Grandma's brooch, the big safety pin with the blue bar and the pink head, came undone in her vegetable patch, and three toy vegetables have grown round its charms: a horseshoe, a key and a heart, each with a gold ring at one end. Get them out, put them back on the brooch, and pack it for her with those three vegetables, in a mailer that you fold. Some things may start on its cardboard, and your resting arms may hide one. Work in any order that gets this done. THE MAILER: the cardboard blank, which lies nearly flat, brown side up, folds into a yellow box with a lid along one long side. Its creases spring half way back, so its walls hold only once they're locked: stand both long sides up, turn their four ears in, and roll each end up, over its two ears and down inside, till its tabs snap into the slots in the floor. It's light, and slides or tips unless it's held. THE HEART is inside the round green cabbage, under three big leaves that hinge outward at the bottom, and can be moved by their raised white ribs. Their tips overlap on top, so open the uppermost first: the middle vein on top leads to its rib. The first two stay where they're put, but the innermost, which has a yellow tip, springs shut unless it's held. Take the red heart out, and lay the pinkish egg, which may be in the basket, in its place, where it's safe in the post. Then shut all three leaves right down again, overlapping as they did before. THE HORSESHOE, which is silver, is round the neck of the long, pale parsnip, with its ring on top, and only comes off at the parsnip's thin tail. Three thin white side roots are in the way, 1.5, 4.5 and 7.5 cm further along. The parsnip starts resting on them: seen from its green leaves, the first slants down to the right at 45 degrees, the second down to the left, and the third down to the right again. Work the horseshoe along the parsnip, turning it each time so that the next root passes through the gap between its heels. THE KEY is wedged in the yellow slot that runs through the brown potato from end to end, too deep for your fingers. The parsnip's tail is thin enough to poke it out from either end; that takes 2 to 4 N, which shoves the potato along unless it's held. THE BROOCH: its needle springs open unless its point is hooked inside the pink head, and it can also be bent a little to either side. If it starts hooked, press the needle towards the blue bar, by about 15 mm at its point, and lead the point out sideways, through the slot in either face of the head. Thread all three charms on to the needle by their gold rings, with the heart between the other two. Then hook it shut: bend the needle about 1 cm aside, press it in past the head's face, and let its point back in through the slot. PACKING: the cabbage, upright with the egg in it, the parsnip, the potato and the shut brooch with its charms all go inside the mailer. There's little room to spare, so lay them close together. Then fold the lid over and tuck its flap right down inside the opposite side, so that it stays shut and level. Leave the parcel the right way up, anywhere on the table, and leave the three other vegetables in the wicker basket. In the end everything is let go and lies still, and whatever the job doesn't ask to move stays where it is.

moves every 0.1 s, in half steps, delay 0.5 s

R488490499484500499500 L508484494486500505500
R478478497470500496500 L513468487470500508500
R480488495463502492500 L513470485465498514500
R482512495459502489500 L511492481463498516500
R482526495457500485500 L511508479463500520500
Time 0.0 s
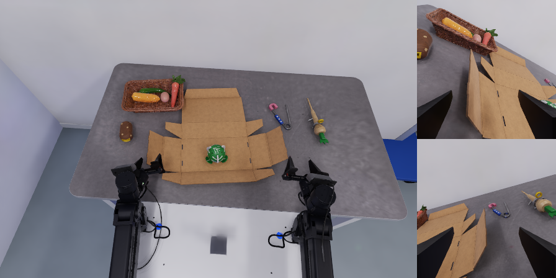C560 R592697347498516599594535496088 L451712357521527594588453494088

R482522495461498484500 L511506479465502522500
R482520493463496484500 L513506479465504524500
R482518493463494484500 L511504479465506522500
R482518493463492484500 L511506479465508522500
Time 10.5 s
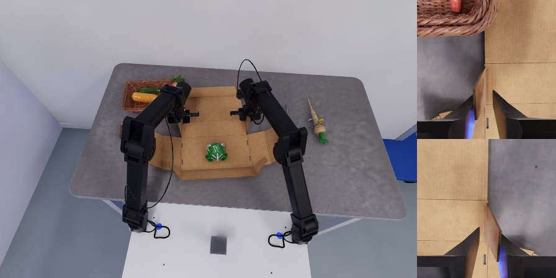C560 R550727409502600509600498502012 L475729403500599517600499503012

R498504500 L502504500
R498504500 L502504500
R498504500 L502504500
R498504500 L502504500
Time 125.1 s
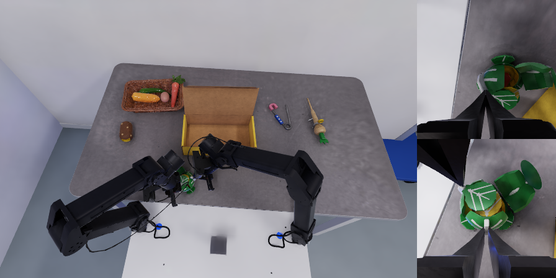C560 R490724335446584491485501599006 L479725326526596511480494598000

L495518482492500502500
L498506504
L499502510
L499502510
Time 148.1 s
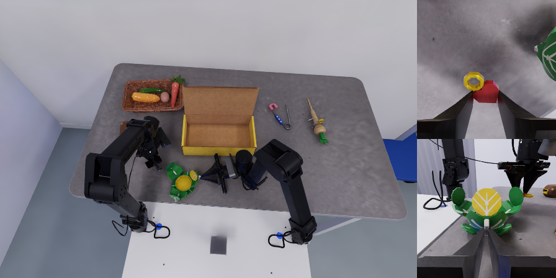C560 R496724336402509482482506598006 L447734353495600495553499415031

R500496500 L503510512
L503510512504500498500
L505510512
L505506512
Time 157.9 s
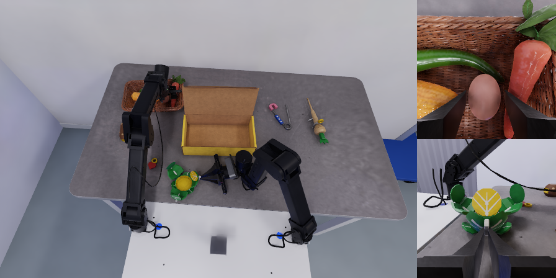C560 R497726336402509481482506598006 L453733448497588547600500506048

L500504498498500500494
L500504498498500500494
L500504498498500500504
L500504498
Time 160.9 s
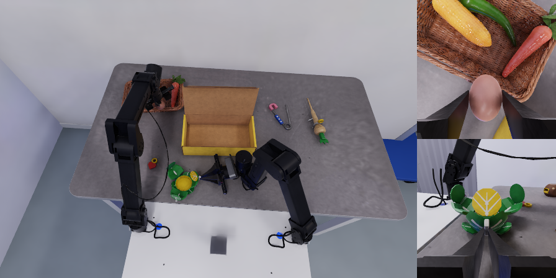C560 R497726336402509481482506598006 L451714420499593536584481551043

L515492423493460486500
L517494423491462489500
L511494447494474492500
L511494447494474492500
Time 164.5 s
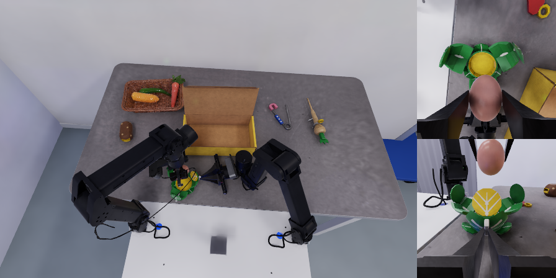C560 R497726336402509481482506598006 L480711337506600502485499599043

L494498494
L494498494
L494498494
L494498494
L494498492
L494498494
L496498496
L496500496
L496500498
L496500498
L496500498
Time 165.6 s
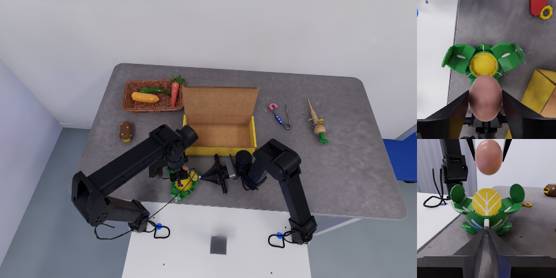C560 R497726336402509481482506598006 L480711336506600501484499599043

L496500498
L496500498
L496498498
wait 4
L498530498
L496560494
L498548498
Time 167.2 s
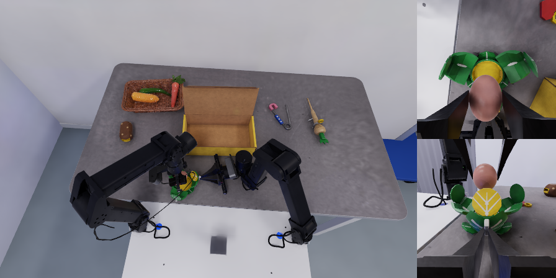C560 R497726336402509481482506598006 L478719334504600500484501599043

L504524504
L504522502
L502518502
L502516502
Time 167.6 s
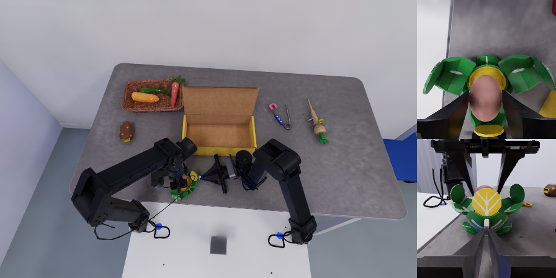C560 R497726336402509481482506598006 L478728334505600500484500599043

L502512502
L502512502
L502514502
L502510502
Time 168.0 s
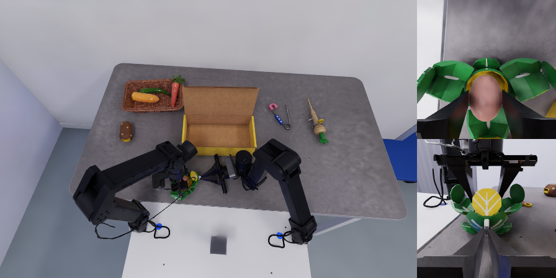C560 R497726336402509481482506598006 L478732334505600501484500599043

L502506502
L500506500
L500506500
L500506500
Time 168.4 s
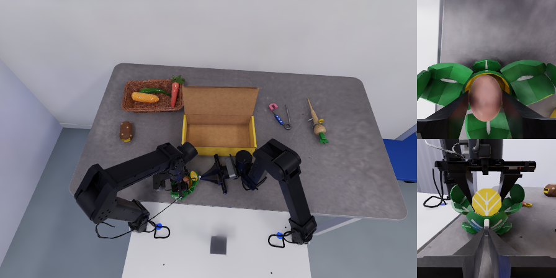C560 R497726336402509481482505598006 L479735334505600501484500599043

L500506500
L500506500
L500506500
L500506500
L500506500
L500506500
L500506500
L500506500
L500506500498502500514
L500506500498502500511
L500500498498500500506
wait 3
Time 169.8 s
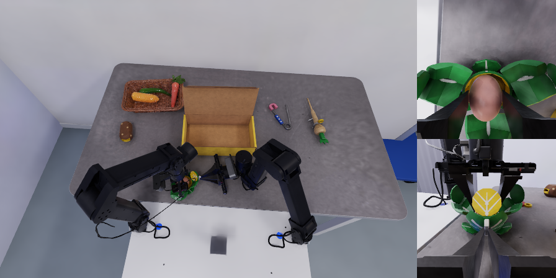C560 R497726336402509481482505598006 L479735334505600501484500599045

L500466500
L498438500
L496442498
L494442494
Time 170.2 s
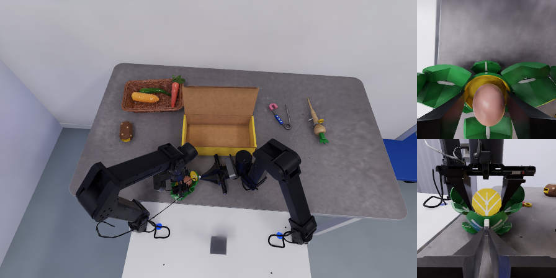C560 R497726336402509481482506598006 L479736334505600500484500599054

L494434496
L496442498
R498498498503502488495 L492442495
R496496498504502476495 L492434495
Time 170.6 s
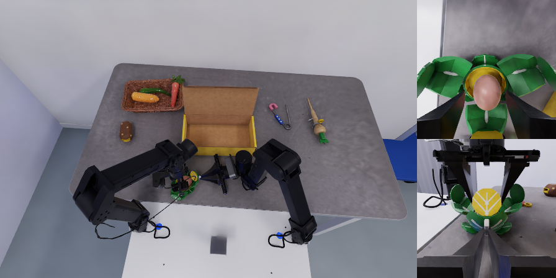C560 R497726336402509481482506598006 L479729335506600501483500599054

R496498498504500476495 L494442496
R496500498506498472495 L492474466501500490494
R494498500508500467495 L491496444503498480494
R498500498506500476495 L495502456501496482488
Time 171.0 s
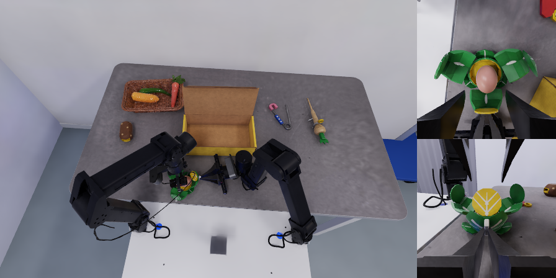C560 R496726336402510482482506598006 L478718335505600501483500599054

R498502498507500480495 L500504466503496484488
R498500498505500480495 L500504466503496484488
R498500498505500478495 L498500464503496482488
R500502500503500480495 L500500470503496484488
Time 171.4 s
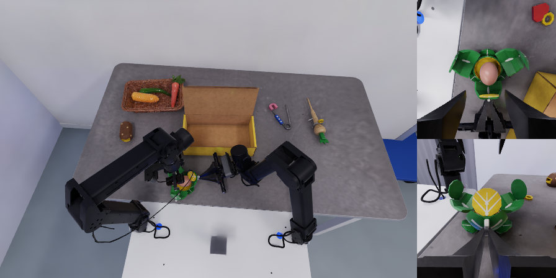C560 R495725336405527482484506598006 L477710332509600503484499599050

R500502500501500488495 L501500484501498490488
R498502498505500480495 L504498496500498496488
R496500498506500468495 L504498500500500498488
R494500496507500459495 L504498500500500498490
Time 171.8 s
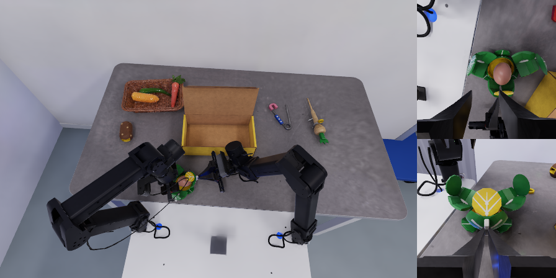C560 R494724336410540484484505599006 L476710324519598505482499598033

R496502496507500459495 L502498502500500498493
R498502496509500459495 L502498502500500498495
R498504496507500457495
R498504498507502457495 L504498500
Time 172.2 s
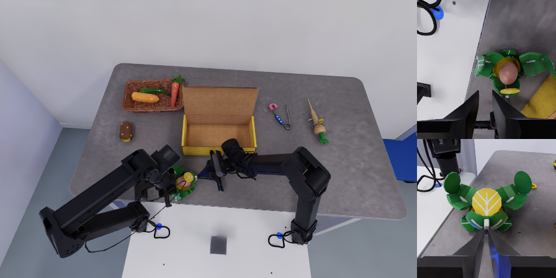C560 R493724336415551484484504599006 L476711321524597506481499598015

R498504498507500457495 L504498500
R502506498504500474495
R506506500501500488495
R506506500
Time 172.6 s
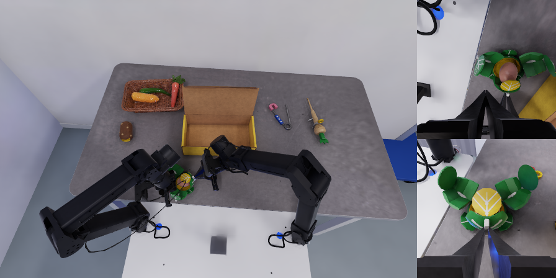C560 R490724335433573488485502599006 L476711321524597505480499598000

R506504500
R504504500
R504506500
R504504500
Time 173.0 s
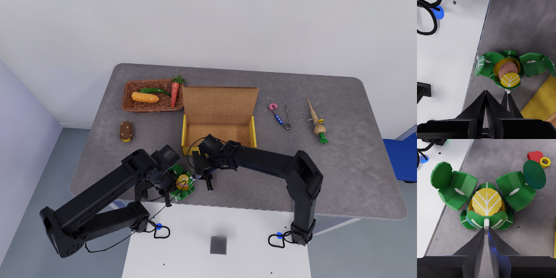C560 R489724335446583491485501599006 L476711321524597505480500598000

R504504500
R504504500
R504504500
R504504500
R504504500
R504504500
R504504500 L495514478
R504504500 L489526455500502500500
R504504500 L482538443
R504504500 L479540445
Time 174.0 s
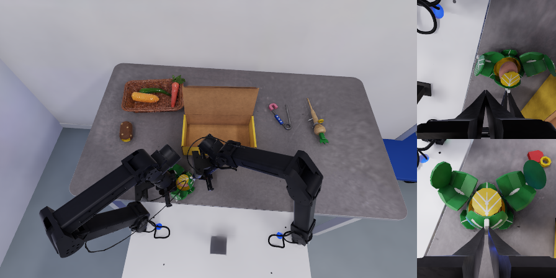C560 R489724335446584491485501599006 L476711321525597505481499598000

R504504498 L486556473
R502504500 L494570498
R502502500 L502554508
L510520529
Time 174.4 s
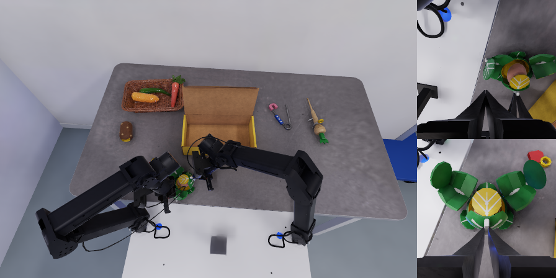C560 R489724335446584491485501599006 L476713315526596504483500599000

R502504498 L517500551
R502504500 L522496561
R502502500 L524494561502506498500
R502502498 L520496561502506500500
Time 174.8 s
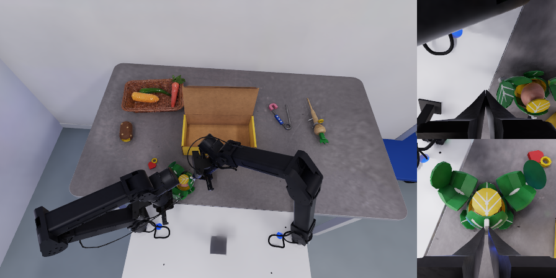C560 R489724335446584491485501599006 L473724309525597504482501598000

R502504498 L520498563
R502504500 L515504549
L510508533
R502504498 L505510524
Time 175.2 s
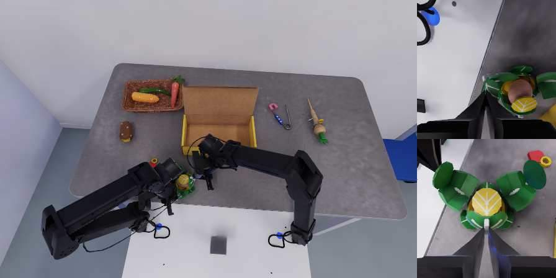C560 R489724335446584490485501599006 L476725319524597504479501598000

R502502498 L505512522
R502504498 L501508512
R502504500 L498504504
R502504500 L494470494
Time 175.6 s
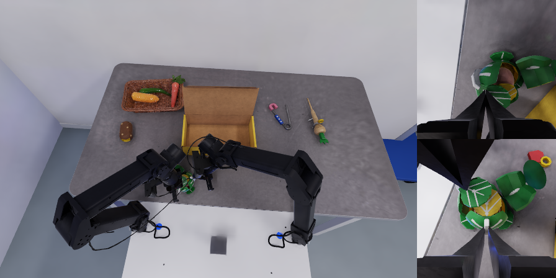C560 R489724335446584490485501599006 L480725329525597505481500598000

R502502500 L493436486
R502502498 L477444511
R502504498 L460472539
R502504500 L459488551
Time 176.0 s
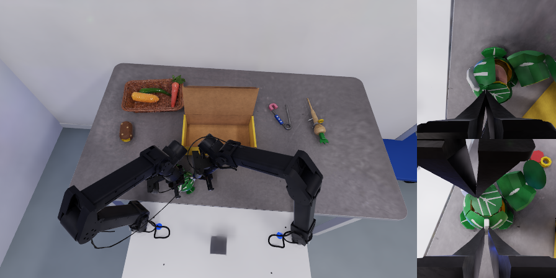C560 R489724335446584490484501599006 L481726332525597505481500598000

L463488554
L462488559
R502502498 L461488557
R502502500 L459508551
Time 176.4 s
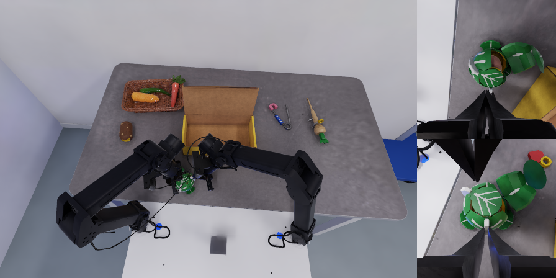C560 R489724335446584490484501599006 L479716334526596506480499598000

L457528547
L459534545
L480550525
L496566504
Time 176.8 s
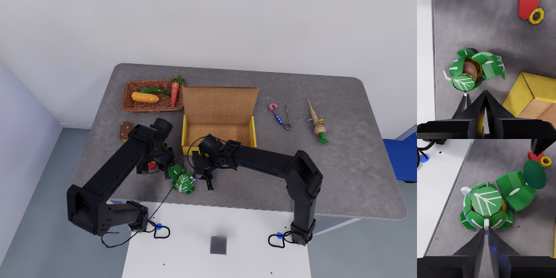C560 R489724335446584490484501599006 L472714346525597506479500598000

L502554496
R502504498 L517520483
L532498466
L539494451
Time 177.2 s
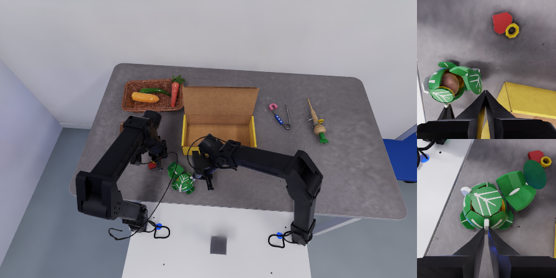C560 R489724335446584490484501599006 L464719355524597505480500598000

L537496448
L537500446
L537502446496496502500
L526508460496494502500
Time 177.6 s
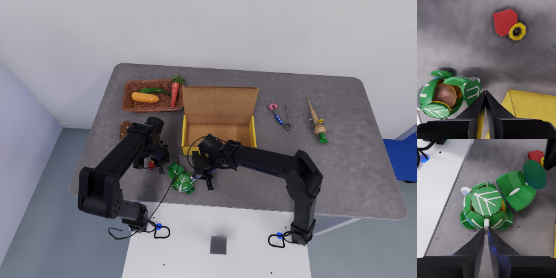C560 R489724335446584490484501599006 L467725353525597505483499599000

L514512475498494502500
L509514481
L509514483
L503512490
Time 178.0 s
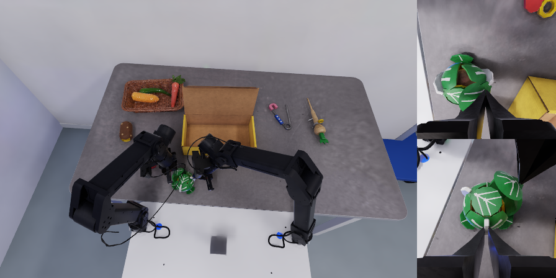C560 R489724335446584490484501599006 L476723344526596505484499599000

L500508496
L492476502
L487444509
L485440509
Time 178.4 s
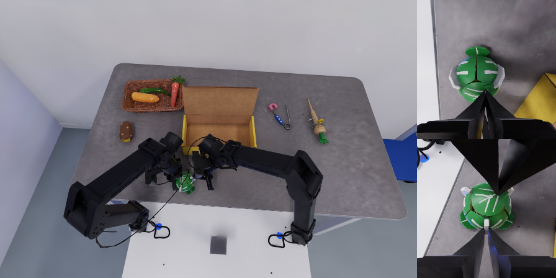C560 R489724335446584491484501599006 L480725338526596505483499599000

L484458503
L488482497
L492496497
L496502498
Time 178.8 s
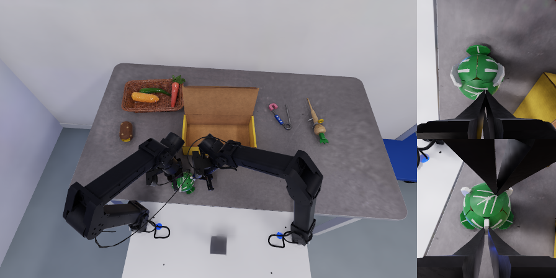C560 R489724335446584491484501599006 L480722339526596506481498598000

hold
hold
L496502498
L496502498
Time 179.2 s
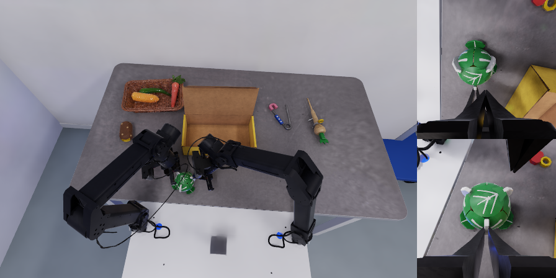C560 R489724335446584491484501599006 L478714340525597506481499598000

hold
hold
R502502500500502498517 L470494506499500510500
R502502500500500498517 L441484512497500518500
R496496500500500502513 L439484512499500520500
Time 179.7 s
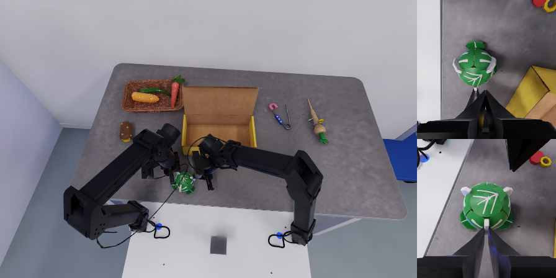C560 R489724335446584491484501599006 L478714340525597506481499598000

R484452505505498512506 L435496510499502522500
R488430507509498511505 L427506513498500524500
R492416506511496511500 L419508515498500526500
R474428502514496505536 L419508517500502526500
R460444495518496499535 L419508517500502526500
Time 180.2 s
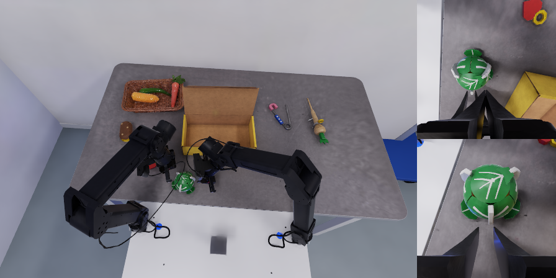C560 R493729334453588490487504599021 L472712342520598505480499598000

R453454491518496499521 L425508517499502524500
R464466496512498503500 L448504509499504516500
R466476500508500505527 L458502509501504514500
R462480502508500507527 L460504508501502514500
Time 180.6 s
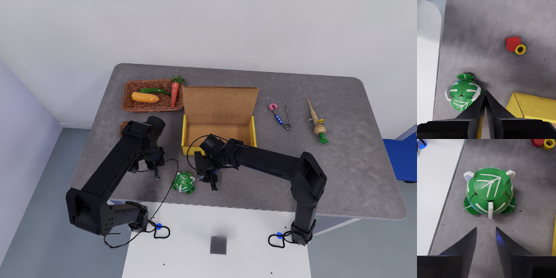C560 R495722335456590494487500599033 L458713344506600504479498598000

R460480500508498507515 L459504511501502514500
R460478500507498510500 L467504510499502512500
R464476500505498512500 L472504508499502510500
R464476502503498512500 L476502505500502508500
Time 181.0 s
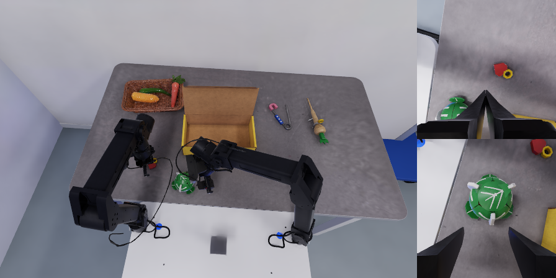C560 R492719333464593502485492599066 L446714347495600503480496598000

R466476502503498512500 L478500505500502508500
R466476500503498512500 L478500505500502508500
R466476500503498512500 L478502505500500508500
R466476500503498514500 L480502507500500508500
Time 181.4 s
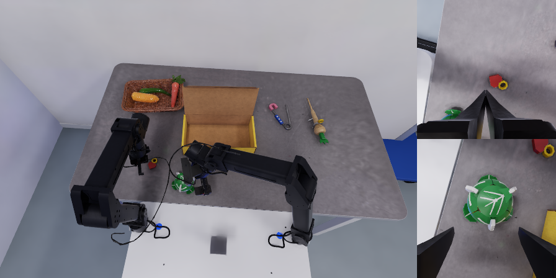C560 R490721332468595507485488598087 L439715348488599503480495598000

R468476500503498514500 L486502505500502506500
R470474502501498516500 L492500502
R470472502501498516500 L494500502
R470472502499498516500 L494500502
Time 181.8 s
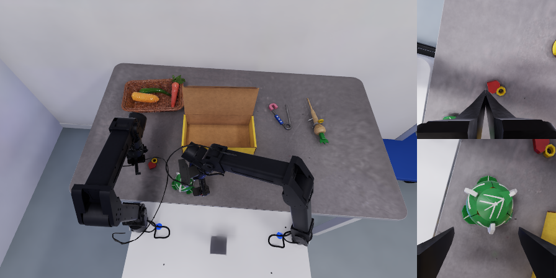C560 R488722332470595509485487598087 L436715349485599503481494598000

R470472502499496516500 L494500502
R470472502499496516500 L494500502
R472474502499496516500 L494500502
R472474502499498516500 L494500502
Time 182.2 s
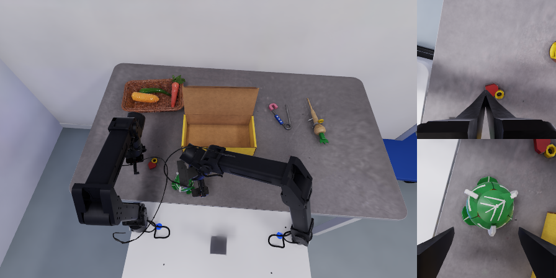C560 R488722332471595510485486598087 L435715349484599503482494598000

R472474502499498516500
R472474502499496516500
R472474502499496516500
R472474502499496516500
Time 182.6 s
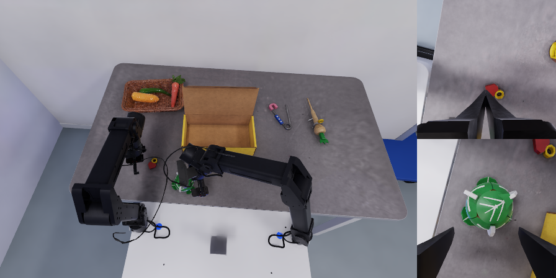C560 R488722332471595510485485598087 L434715349484599503482494598000

R472474502499498516500
R472474502499498516500
R472474502499498516500
R460490502499496518500
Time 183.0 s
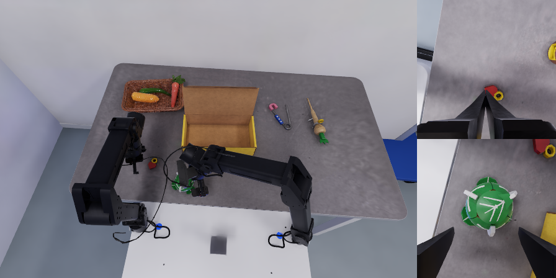C560 R488722332471595510485485598087 L434715350482598503482494598000

R450506505499496518500
R448506503499496518500
R450500501499496520500
R450492501499498520500
R454492503499498520500
R456488501499496520500
R456486503499496520500
R458486501499496518500
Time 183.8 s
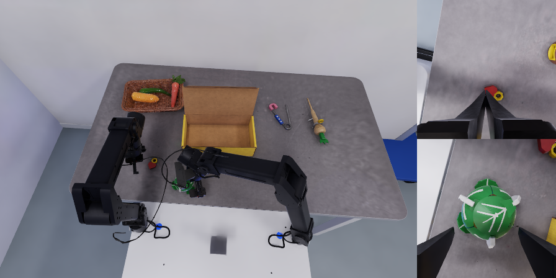C560 R485727333471595510485485598087 L434715350482598503482494598000

R462482498497496518500
R458478499497496518500
R454478501499496520500
R458476501499496520500
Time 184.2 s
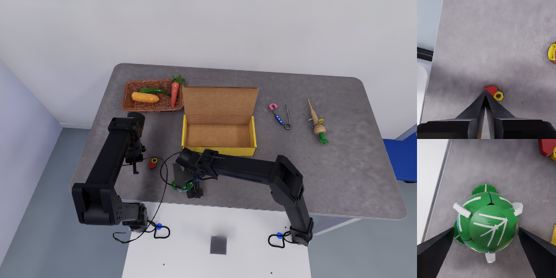C560 R482730333469595511486485598087 L434715350482598503482494598000

R462472500499496520492
R466472500497496518492
R468472498497496518484
R468472500497496516484
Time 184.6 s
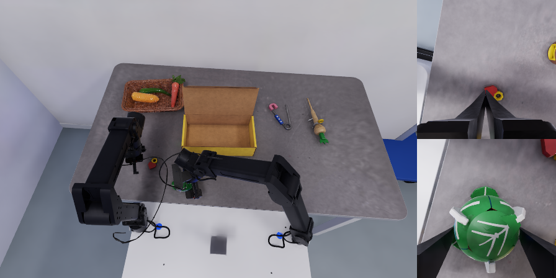C560 R481732333469595510486485598087 L434715350482598503482494598000

R468472500499498516484
R470472500499498516492
R470472500499496518492
R470472500499496518492
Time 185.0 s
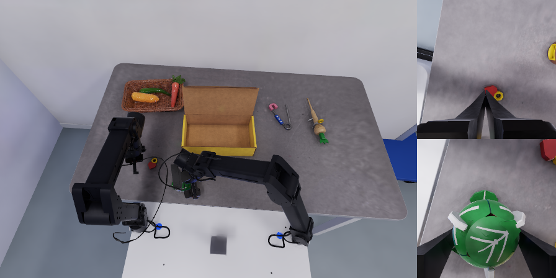C560 R480733333468594510485484598079 L434715350482598503482494598000

R468472500499496516490
R468472500499496516490
R470472500499496516490
R470472500499496516490
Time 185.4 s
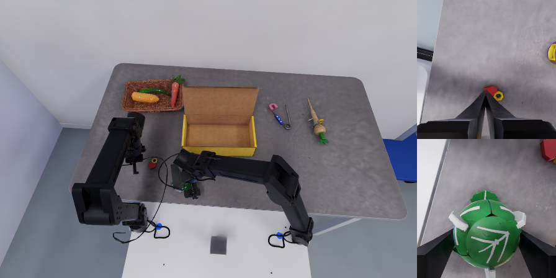C560 R480733333468594510486485598078 L434715350482598503482494598000

R470472500499496516490
R470472500499496516490
R470472500499496516490
R470472500499496516490
